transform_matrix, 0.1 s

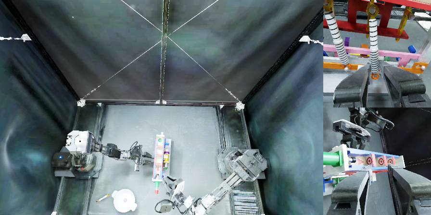R -116 -16 275, 69 62 -36, 56 -15 82, 22. L 1 40 100, -8 -98 -17, -99 6 12, 10. Camera -219 19 1244, 45 -2 -89, 1 -100 2
right matrix: -0.455 0.559 0.693 -0.116 0.768 -0.148 0.624 -0.016 0.451 0.816 -0.362 0.275; gripper: 0.022
left matrix: 0.105 -0.992 -0.075 0.001 -0.178 0.056 -0.983 0.040 0.978 0.117 -0.170 0.100; gripper: 0.010

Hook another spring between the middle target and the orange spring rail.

right matrix: -0.455 0.558 0.694 -0.116 0.768 -0.148 0.623 -0.016 0.450 0.817 -0.361 0.275
left matrix: 0.105 -0.992 -0.077 0.001 -0.175 0.058 -0.983 0.040 0.979 0.116 -0.168 0.099; gripper: 0.000
